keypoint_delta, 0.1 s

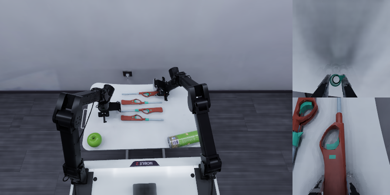R 58 982 596, -72 69 -2, -4 -1 100, 30. L -270 967 444, -22 98 4, 16 8 -98, 14. Camera 996, -1 87 50, 100 1 0

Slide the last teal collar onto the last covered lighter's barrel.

R500500500499500514500500486 L511507501468491501476496474
